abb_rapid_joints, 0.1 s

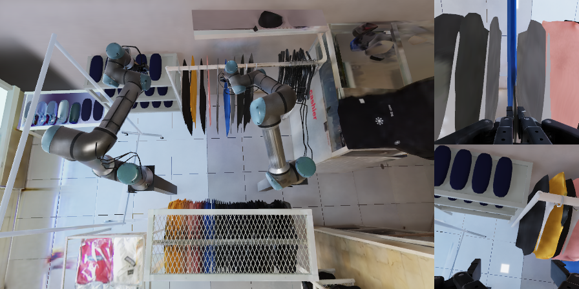R joints 253 -85 100 -117 -90 155, -584 -440 260, -20 6 -98, -14 99 9, 88. L joints -69 -42 82 -144 -95 20, -684 107 -30, -24 0 -97, 1 -100 0, 7. Camera 200 -12 1492, -26 1 -96, 4 100 0
T_ROB_R: MoveAbsJ [253.1,-84.8,100.3,-117.4,-90.1,154.7], vmax, fine, tool0;
T_ROB_R: g_MoveTo 87.6;
T_ROB_L: MoveAbsJ [-69.3,-41.6,82.4,-143.9,-95.0,19.5], vmax, fine, tool0;
T_ROB_L: g_MoveTo 7.2;

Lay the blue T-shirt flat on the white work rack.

T_ROB_L: MoveAbsJ [-69.0,-44.8,85.3,-142.4,-94.3,20.1], vmax, fine, tool0;
T_ROB_L: g_MoveTo 0.0;
